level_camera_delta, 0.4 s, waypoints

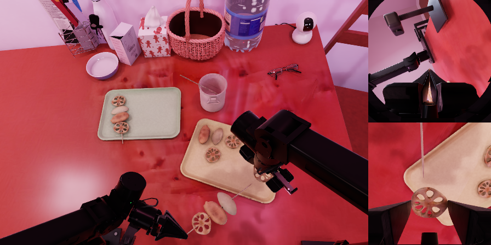R 149 640 201, 9 99 4, -54 1 84, 54. L -62 676 53, 87 30 -39, -14 91 39, 1. Camera 778, -8 87 49, 100 9 0

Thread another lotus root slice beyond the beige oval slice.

R499498497501497500496 L500500500500500500499
